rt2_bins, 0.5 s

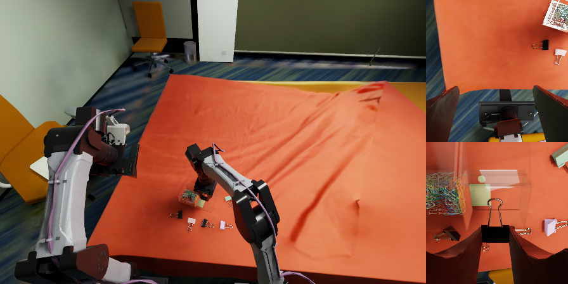R 323 11 82, 16 -5 -99, -29 -96 1, 30. L 270 276 299, 46 -1 -89, 0 -100 1, 87. Camera -80 -40 823, 70 4 -72, 6 -100 1

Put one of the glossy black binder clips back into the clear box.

0 127 128 106 127 129 128 255 128 128 128 128 128 128 0
